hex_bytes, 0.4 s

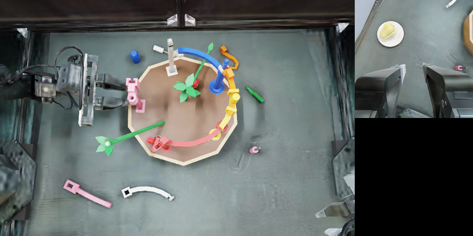R 250 502 -75, -47 86 -20, -38 0 92, 24. L -107 583 180, 96 26 -4, 4 -1 100, 15. Camera 718, -1 98 22, 100 1 0

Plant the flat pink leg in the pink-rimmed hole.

8008008008008008009D586C7FE817800800800FFF
